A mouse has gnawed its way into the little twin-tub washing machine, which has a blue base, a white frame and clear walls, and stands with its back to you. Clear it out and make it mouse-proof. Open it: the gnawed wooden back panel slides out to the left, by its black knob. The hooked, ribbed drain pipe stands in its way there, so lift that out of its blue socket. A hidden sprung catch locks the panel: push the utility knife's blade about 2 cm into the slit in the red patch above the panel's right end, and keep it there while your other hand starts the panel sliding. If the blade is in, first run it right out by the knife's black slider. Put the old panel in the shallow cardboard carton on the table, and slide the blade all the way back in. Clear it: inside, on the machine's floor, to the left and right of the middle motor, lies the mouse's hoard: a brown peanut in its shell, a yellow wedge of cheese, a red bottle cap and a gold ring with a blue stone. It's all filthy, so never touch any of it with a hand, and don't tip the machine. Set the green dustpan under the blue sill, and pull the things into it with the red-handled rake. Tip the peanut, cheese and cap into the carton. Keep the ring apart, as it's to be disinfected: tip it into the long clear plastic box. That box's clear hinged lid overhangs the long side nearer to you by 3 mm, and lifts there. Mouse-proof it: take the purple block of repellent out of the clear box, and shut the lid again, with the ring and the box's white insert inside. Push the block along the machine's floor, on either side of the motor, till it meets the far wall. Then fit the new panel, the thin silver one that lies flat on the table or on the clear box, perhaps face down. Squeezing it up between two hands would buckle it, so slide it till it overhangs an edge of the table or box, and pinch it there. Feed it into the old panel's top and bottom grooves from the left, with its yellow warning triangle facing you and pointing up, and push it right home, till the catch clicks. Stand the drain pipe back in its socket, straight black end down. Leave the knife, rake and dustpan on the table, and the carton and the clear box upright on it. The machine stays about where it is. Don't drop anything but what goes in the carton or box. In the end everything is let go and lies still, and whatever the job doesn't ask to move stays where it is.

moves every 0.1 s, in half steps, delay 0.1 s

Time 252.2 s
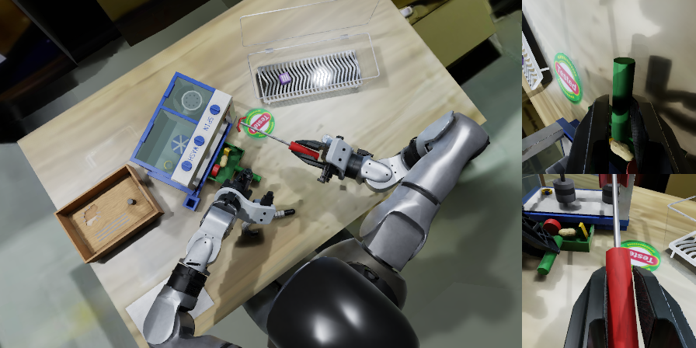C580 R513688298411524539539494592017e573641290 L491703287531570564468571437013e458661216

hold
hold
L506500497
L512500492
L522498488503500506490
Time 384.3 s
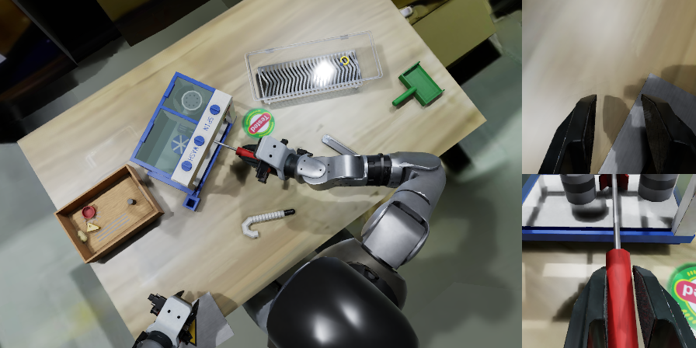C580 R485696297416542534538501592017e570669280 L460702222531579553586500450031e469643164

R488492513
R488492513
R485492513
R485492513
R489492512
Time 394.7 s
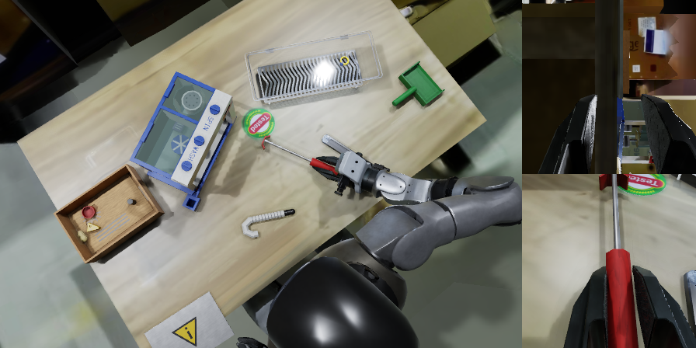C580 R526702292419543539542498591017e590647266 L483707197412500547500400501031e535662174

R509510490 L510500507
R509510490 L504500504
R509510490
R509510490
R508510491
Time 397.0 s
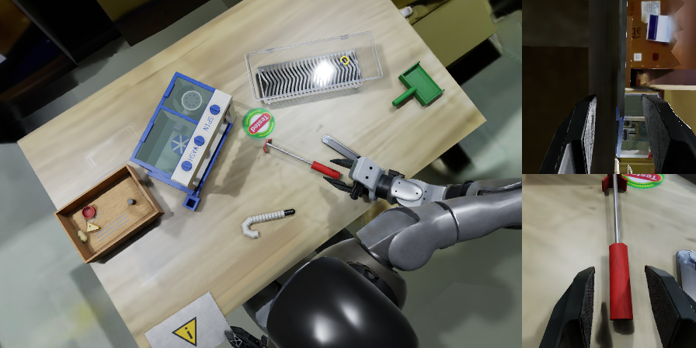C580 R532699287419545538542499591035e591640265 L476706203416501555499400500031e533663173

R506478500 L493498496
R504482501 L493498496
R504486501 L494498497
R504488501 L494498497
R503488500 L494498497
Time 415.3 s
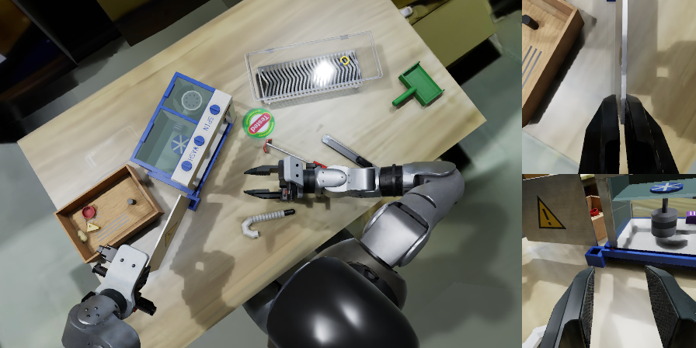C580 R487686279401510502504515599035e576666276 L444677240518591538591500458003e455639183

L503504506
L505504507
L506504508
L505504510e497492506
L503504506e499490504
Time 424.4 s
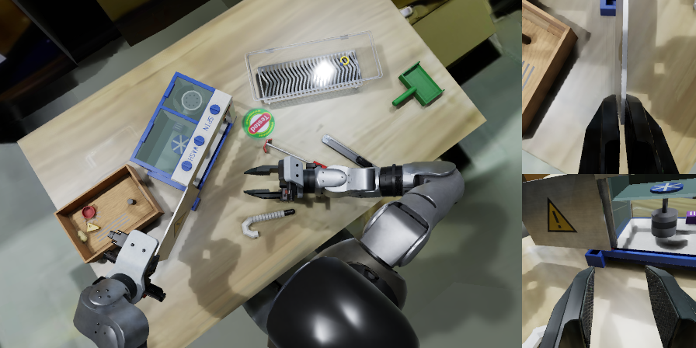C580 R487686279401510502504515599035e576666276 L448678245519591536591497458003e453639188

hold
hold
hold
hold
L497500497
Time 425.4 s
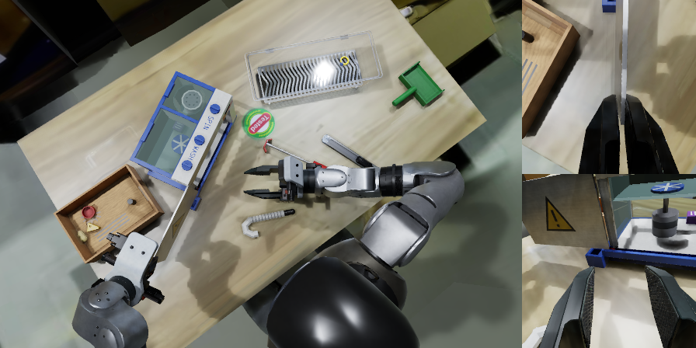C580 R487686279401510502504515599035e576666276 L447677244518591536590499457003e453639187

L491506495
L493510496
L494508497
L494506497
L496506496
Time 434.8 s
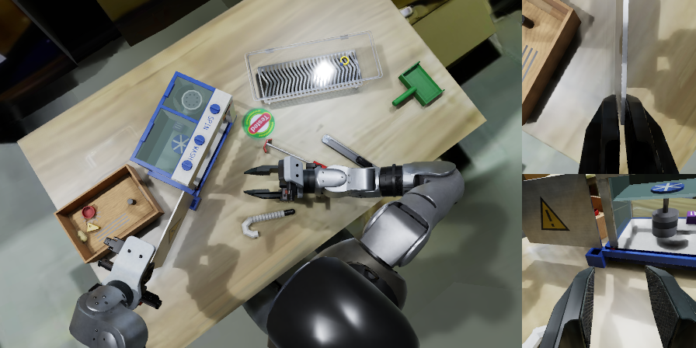C580 R487686279401510502504515599035e576666276 L446677242516593533591499459003e453638186

L507506507
L505504507
L503502506
L503500506
L502500504
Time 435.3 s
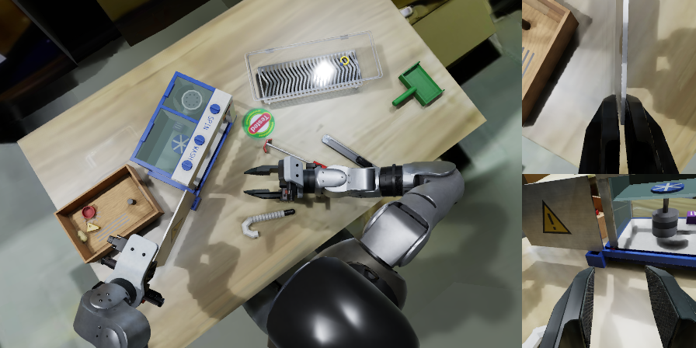C580 R487686279401510502504515599035e576666276 L447678242516593533591499459003e453638187

L502500504
L502498504
L502500504
L502500504
L502498504
L503498506
L503500506
L502498504
L502498504
L502498504
L502498504
L502498504
L502498504
L502498504
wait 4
L500502503
L499504504
L499506504
L499506504
L500506506
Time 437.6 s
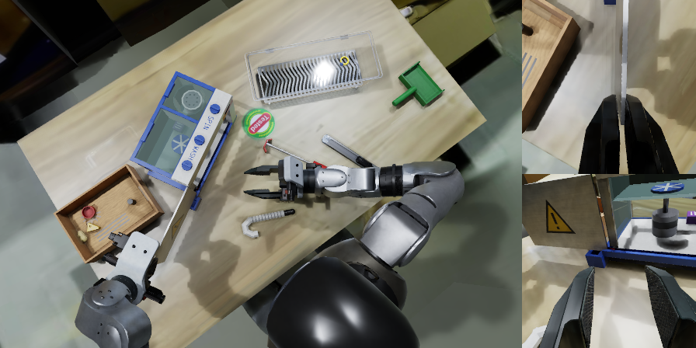C580 R487686279401510502504515599035e576666276 L447678244515593534591500458003e453639188

L500506506
L502506504
L500504506
L500504506
L502504507
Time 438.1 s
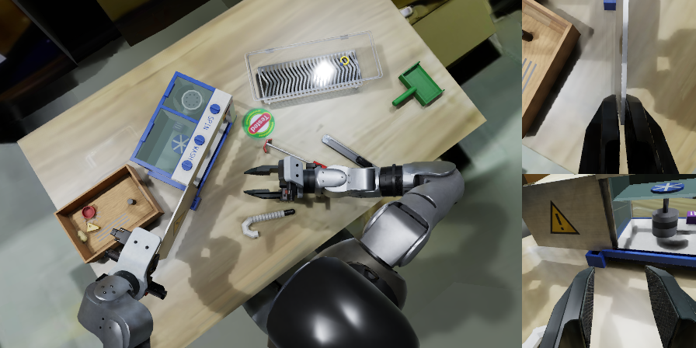C580 R487686279401510502504515599035e576666276 L447679246516593534591500458003e452639189

L502504507
L502504507
L500504506
L500504506
L500504503
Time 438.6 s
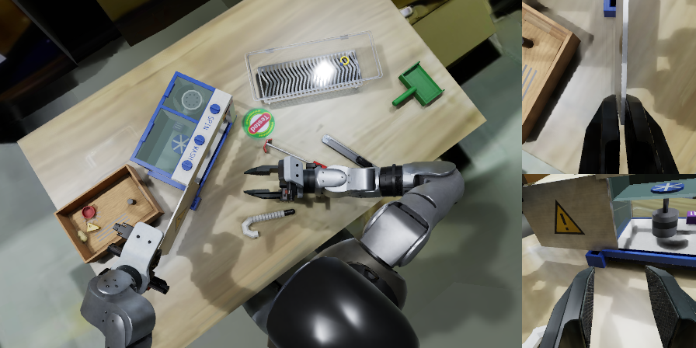C580 R487686279401510502504515599035e576666276 L448679248516593534591500458003e452640191

hold
L499504499
L497504497
L497504497
L497504497
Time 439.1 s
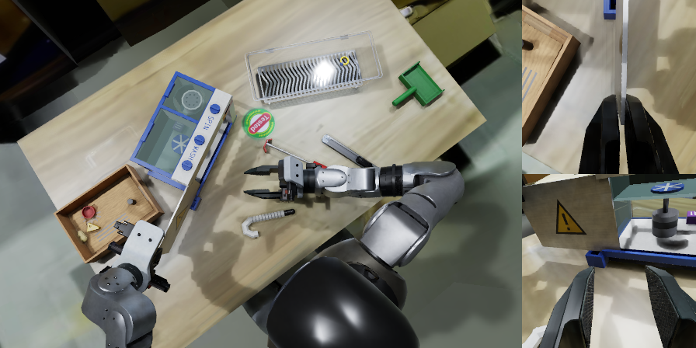C580 R487686279401510502504515599035e576666276 L449679248516593534591500458003e452640192

L497504497
L497504497
L497504497
L497504497
L497504497
L497504497
L499502499
L500502497
L500504497
L500504497
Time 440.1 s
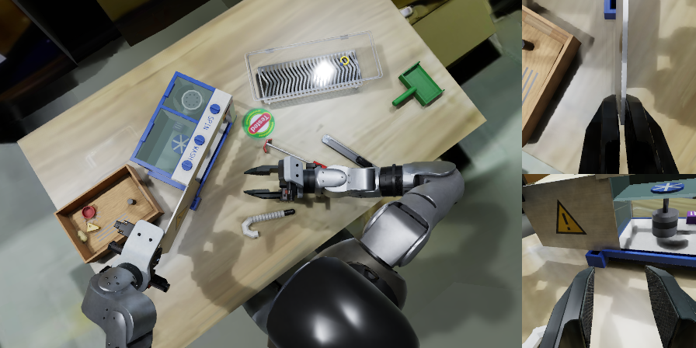C580 R487686279401510502504515599035e576666276 L449679248516593534591500458003e452640192

L500504497
L500502497
L500504497
L500504497
hold
L500502497
hold
L500504497
hold
L501502501
L503502506
L505502507
L505502507
L505502507
L505502510
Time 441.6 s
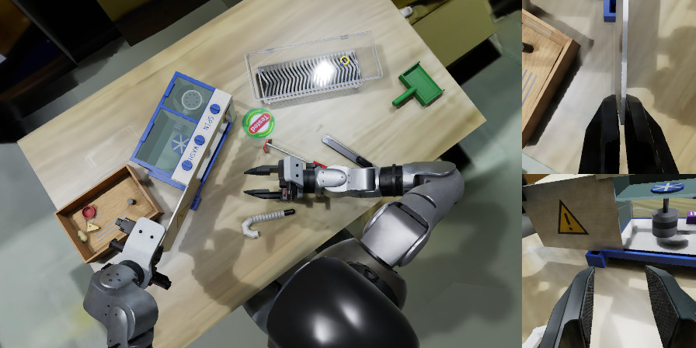C580 R487686279401510502504515599035e576666276 L449679249516593533591500458003e451640193

L506502511
L505502510
L505500507
L505500510497502500498
L506500511
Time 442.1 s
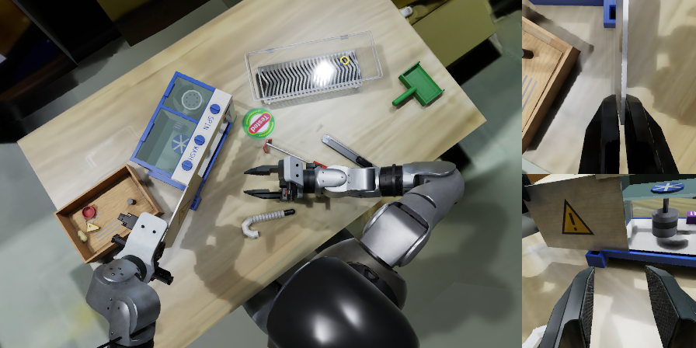C580 R487686279401510502504515599035e576666276 L450679251516593533591500458003e451640196

L503500508
L503502506
L503502508
L506500511
L505500510
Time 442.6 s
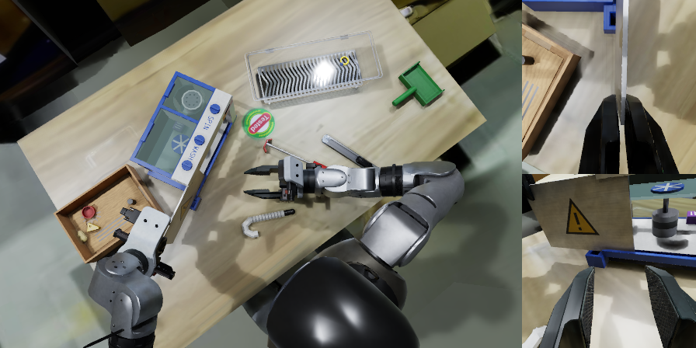C580 R487686279401510502504515599035e576666276 L451679253516593532591500457003e451640198

L506500508
L505500510
L506500511
L507500510
L507500510
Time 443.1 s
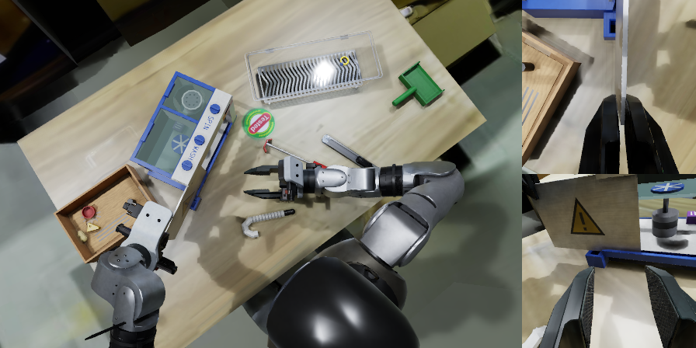C580 R487686279401510502504515599035e576666276 L452679255516593532591499458003e451640200

L506500511
L506500511
L505500510
L505500510
L506500511
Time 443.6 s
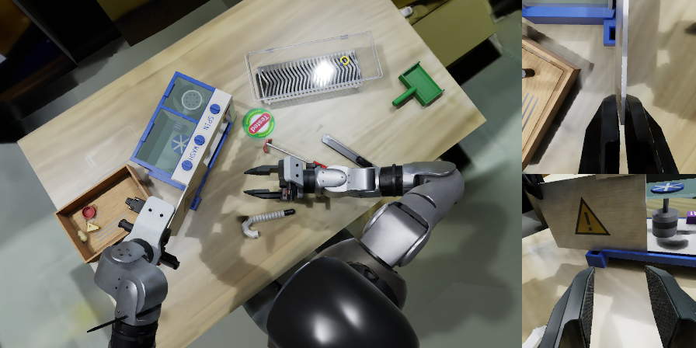C580 R487686279401510502504515599035e576666276 L453679257516593532591499458003e450640203

L508500512
L507500510
L507500510
L506500511e500488508
L508500512e500488508
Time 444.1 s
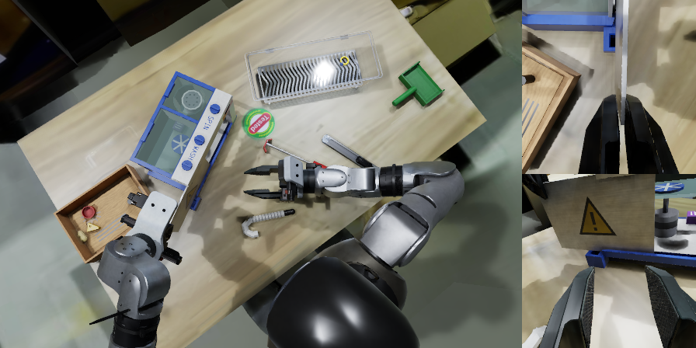C580 R487686279401510502504515599035e576666276 L454679259515594532591500458003e451640205

L507500510
L506500508
L507500510
L509500511
L507500510
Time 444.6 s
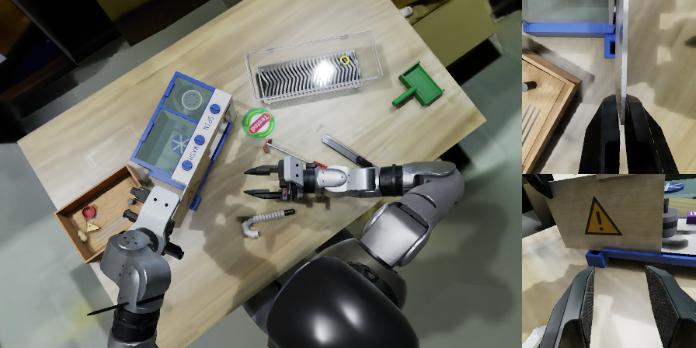C580 R487686279401510502504515599035e576666276 L454679261515594532591500458003e451639207

L500500500
L500500500
hold
hold
hold
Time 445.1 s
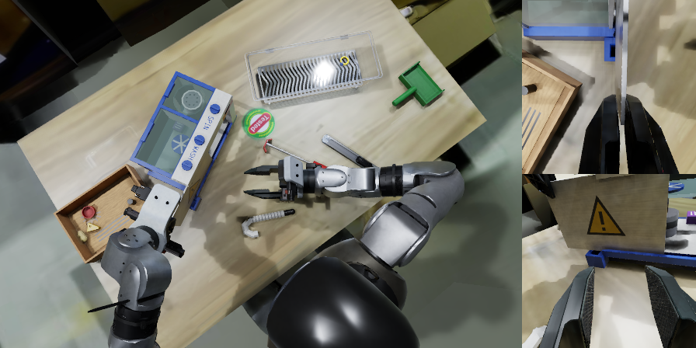C580 R487686279401510502504515599035e576666276 L455679262516593532590500457003e451639207

L503498503
L506496505
L507496507
L507496510
L506496511
L508496512
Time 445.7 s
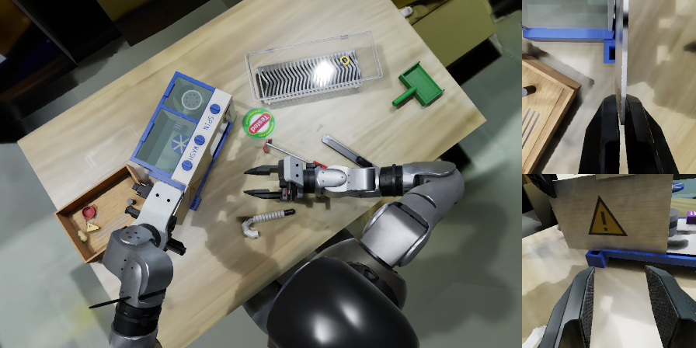C580 R487686279401510502504515599035e576666276 L455679263515594531591499458003e451639209

L506496508
L506496511
L506496511
L508496512
L506496508
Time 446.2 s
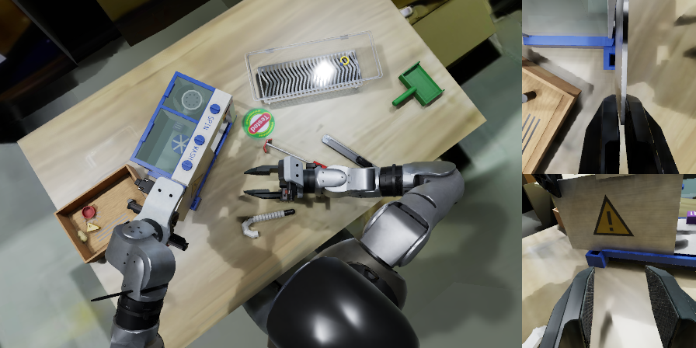C580 R487686279401510502504515599035e576666276 L456679265515594531591499458003e451639211

L506496511e502486507
L508496512e502484507
L509496514
L507498510
L506496511
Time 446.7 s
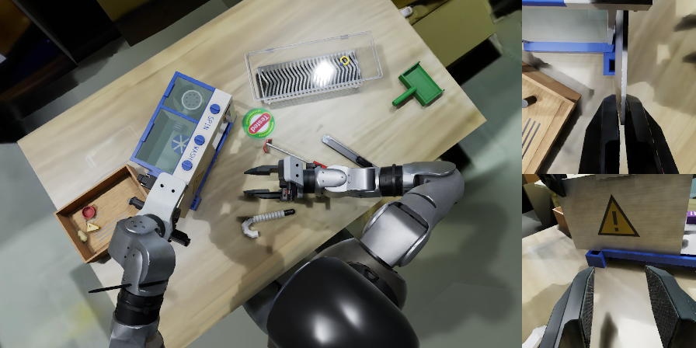C580 R487686279401510502504515599035e576666276 L457679267515594531591499458003e452637212

L508496512
L509496514
L507496510
L507496510
L506496511
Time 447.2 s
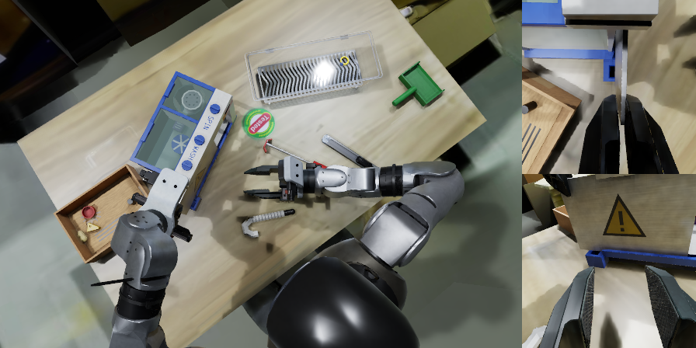C580 R487686279401510502504515599035e576666276 L458679268515594531591499458003e452637214

L509496514
L506496511
L506496511e503484506
L506496511e503484506
L508498512
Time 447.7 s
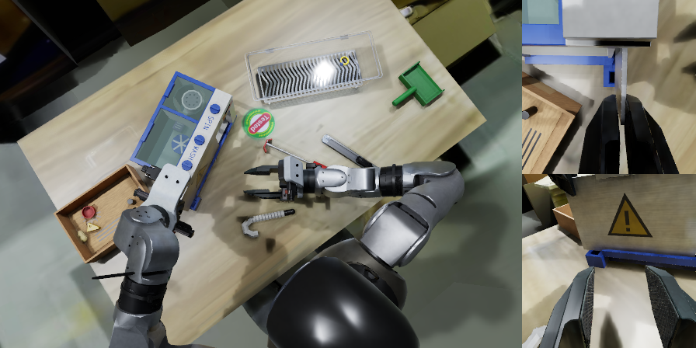C580 R487686279401510502504515599035e576666276 L459678270515594531591499458003e453636216

L507498510
L509496511
L508496512
L509496514
L507496510
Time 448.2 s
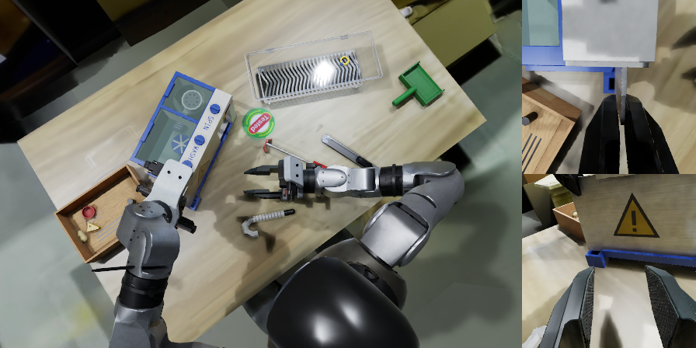C580 R487686279401510502504515599035e576666276 L460679272515594531591499458003e453635218

L505496507
L504496504
L504496504
L503496503
L504496504
L504496504
L503496503
L503496503
L504496504
L503496503
L503496503
L504496504
L503496503
L503496503
L504496504
L503496503
L503496503
L504496504
L503496503
L503496503
L504496504
L503496503
L503496503
L504496504
L503496503
L503496503501502501514
L504496504501502501514
L503496503503502500510
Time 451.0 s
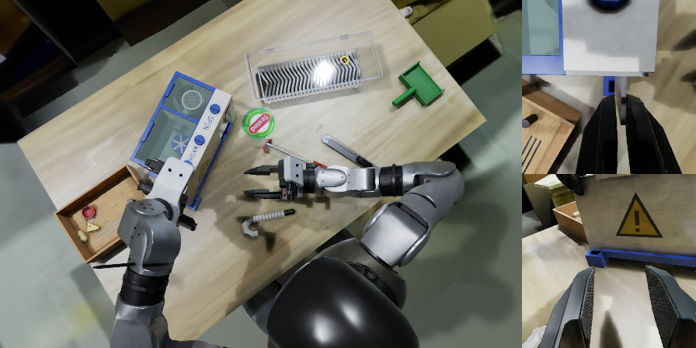C580 R487686279400510502504515599035e576666276 L460679273515594531591499458010e453635218

L503496503
L503496503
L502494504
L502492504
L502492504
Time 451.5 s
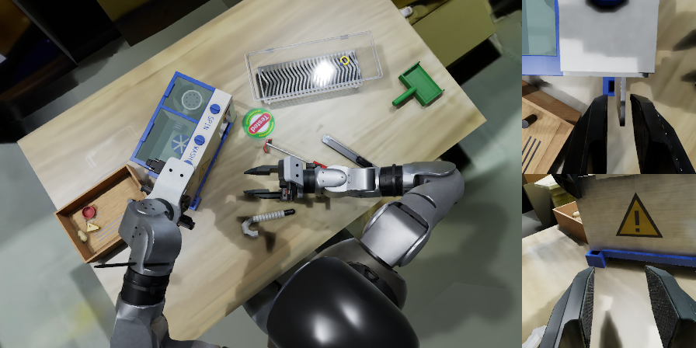C580 R487686279400510502504515599035e576666276 L460679273515594531591499458015e453636217

L494462486507498495500
L487430469514498491500
L490442461525496485500
L500472465535498480500
L508496477540498480500
L507496490545496484500
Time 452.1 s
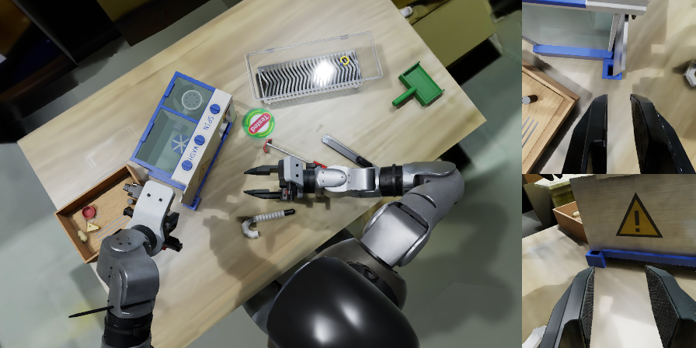C580 R487686279400510502504515599035e576666276 L456674264521588543593495464015e451637205

L509500502548496487500
L507502507549494488500
L508506512551492492500
L505506515548492495500
L502496515537494499500
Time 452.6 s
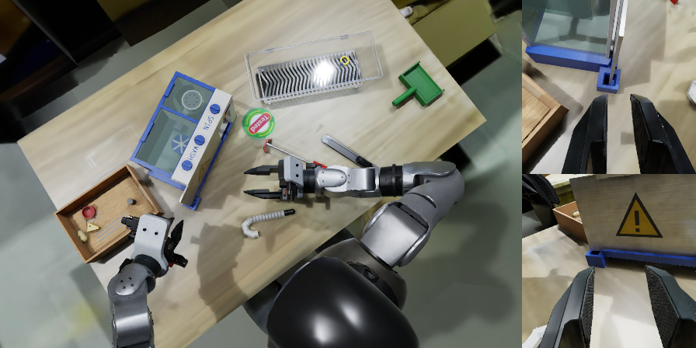C580 R487686279400510502504515599035e576666276 L457681262526569568595494470015e453649188

L499492516528494502500
L496498513521494503500
L498504509517494502500
L499502510516496504500
L499500507513498504500
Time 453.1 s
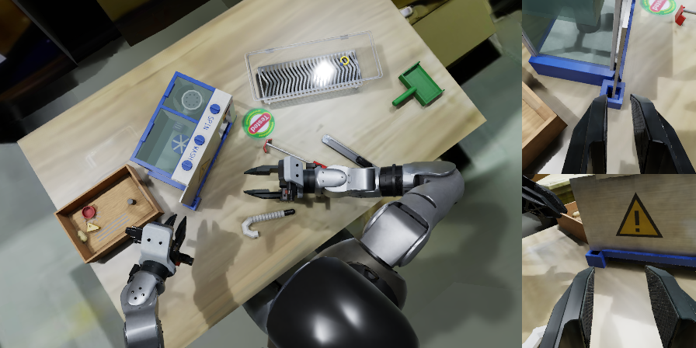C580 R487686279400510502504515599035e576666276 L457684263523557579597496475015e457654183

L500498508511498502500
L499500507511498502500
L497502506510496501500
L499502504509496502500
L499496504506498503500
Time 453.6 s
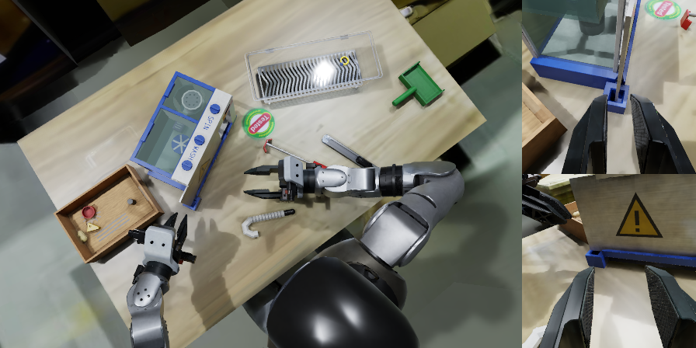C580 R487686279400510502504515599035e576666276 L457686264521552583597498477015e458657182

L500494503
L503492503
L503492503
L503492503
L503492503
L503492503
L503492503
L503492503
L503492503
L501492501
L501494501
L501494501
L501494501
L501494501
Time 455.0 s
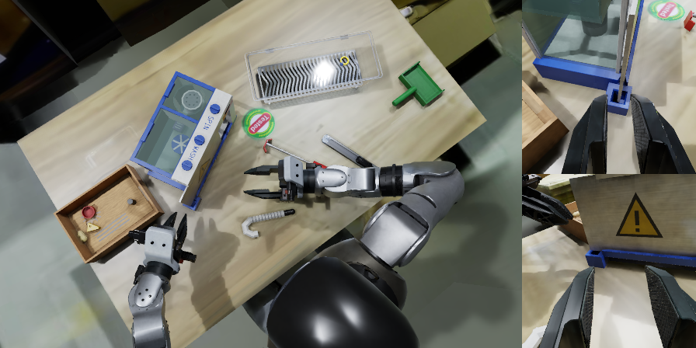C580 R487686279400510502504515599035e576666276 L457686265519551584598499478015e458657182

L501494501
L501494501
L501494501
L501494501
L501494501
L501494501
L501494501
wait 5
L500500500500500500484
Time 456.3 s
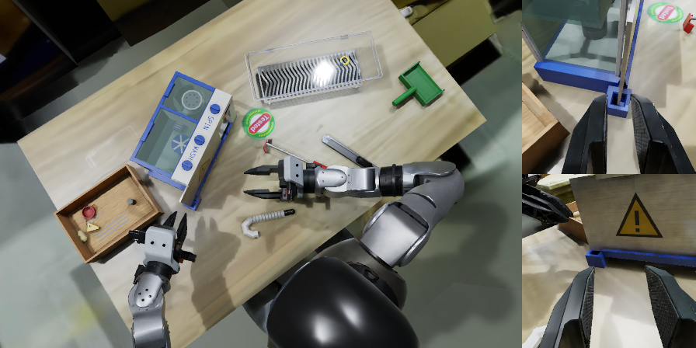C580 R487686279400510502504515599035e576666276 L457685265519551584597500478015e458657182

L500502500500500500484
L500498503
L500496506
L503496508501502499500
L503498506
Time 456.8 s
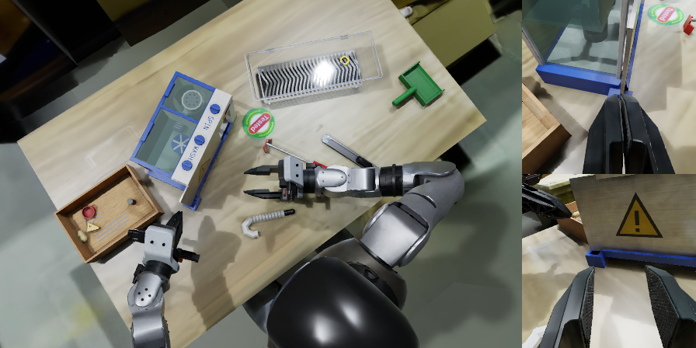C580 R487686279400510502504515599035e576666276 L457685266519550584597501477000e458657182

L503502506
L503502508
L506504511
L505506507
L505506507
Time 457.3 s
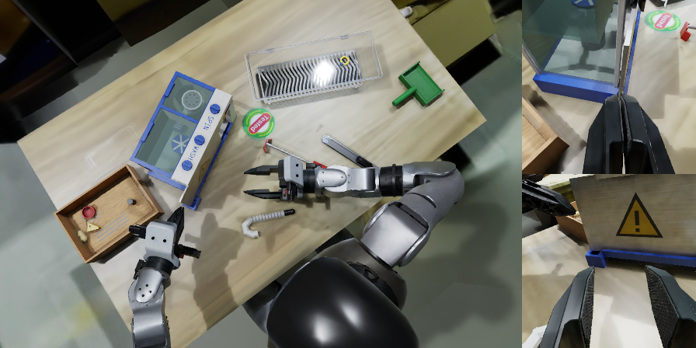C580 R487686279400510502504515599035e576666276 L458684268521549585597500476000e458658184

L503506508
L506506511
L505506507
L505506507
L506506508
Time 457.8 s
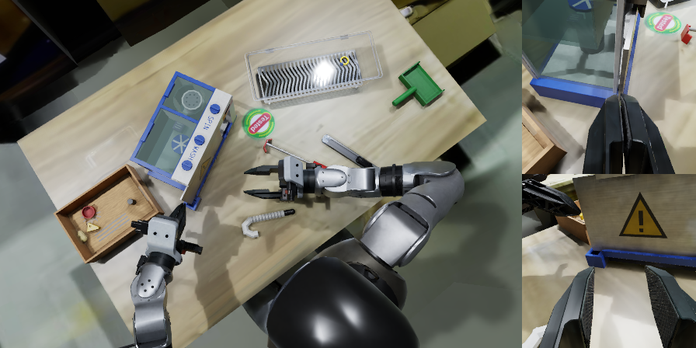C580 R487686279400510502504515599035e576666276 L458684269520549585597500476000e457659185

L506506511
L506506508
L505506507
L506504508
L506504511
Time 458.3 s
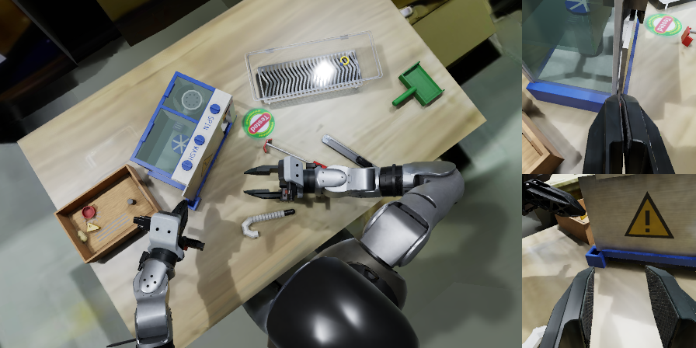C580 R487686279400510502504515599035e576666276 L459684271520549585597500477000e457659187

L506504508
L506506508
L506506508
L506504511
L505504510
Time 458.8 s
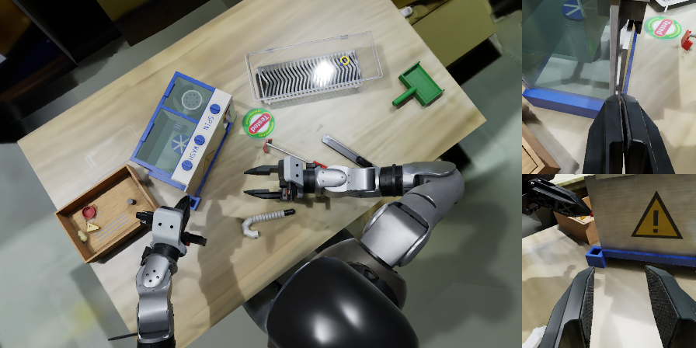C580 R487686279400510502504515599035e576666276 L460684273520549585597500476000e457660189

L506506508
L506506508
L506506508
L507506510
L507506510
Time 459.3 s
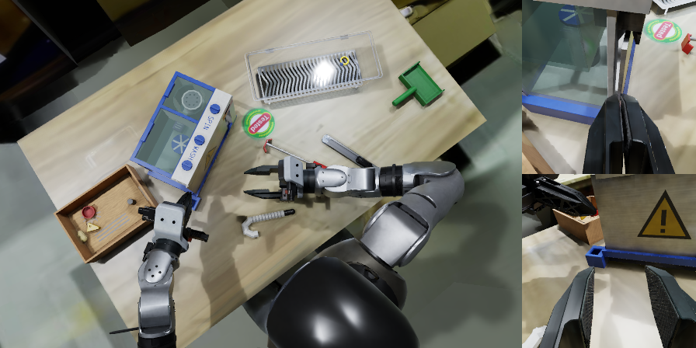C580 R487686279400510502504515599035e576666276 L461684275520549585597500477000e457661191

L507506510
L506504511
L506504511
L507506510
L507506510
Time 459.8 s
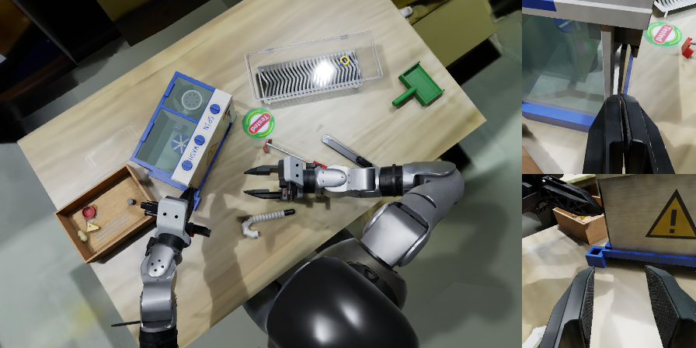C580 R487686279400510502504515599035e576666276 L462684277520549585597500477000e456661193

L507506510
L506506508
L503506506
L500500500
L500500500
